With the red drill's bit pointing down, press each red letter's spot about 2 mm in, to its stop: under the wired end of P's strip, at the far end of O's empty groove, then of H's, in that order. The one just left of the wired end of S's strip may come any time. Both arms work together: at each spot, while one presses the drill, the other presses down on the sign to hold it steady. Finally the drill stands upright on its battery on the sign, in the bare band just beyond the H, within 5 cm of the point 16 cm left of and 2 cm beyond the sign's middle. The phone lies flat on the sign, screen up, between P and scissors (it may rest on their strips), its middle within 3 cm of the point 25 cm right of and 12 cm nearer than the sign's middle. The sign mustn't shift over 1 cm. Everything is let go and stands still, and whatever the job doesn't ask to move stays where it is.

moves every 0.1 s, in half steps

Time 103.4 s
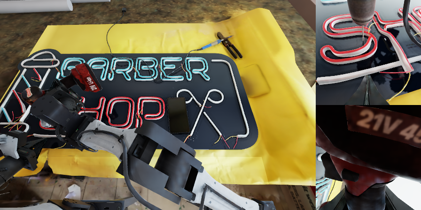C560 R410596333453511588473404498039 L393627292523550584597497476000

R503340497501500564490 L505484505506502501500
R502342499502500562490 L503486505
R503342497502500560490 L501490502
R503344497503500558490 L501496502
R501344496505498559490
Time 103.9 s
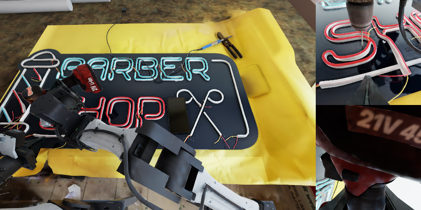C560 R411596334454513588476403502039 L393625293523548585597498475000

R503348497508498555490
R503356495508500551490
R513382505501502558490 L491474494509506496500
R519422515494504562490 L482444488520514494500
R517468516490502549490 L482444488520514494500
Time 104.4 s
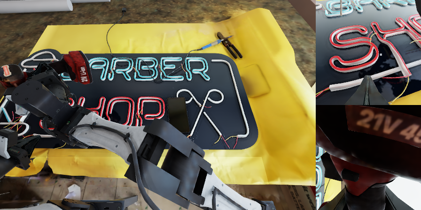C560 R412575333453500588503400502039 L389619293524544586596502472000

R517518525484502543490 L495456486519514490500
R517552533476502542490 L516468483514516483500
R523566540471502545490 L517480488510512482500
R528572546470502548490 L513488489505506487500
R528578546468502550490 L518498492503502488500
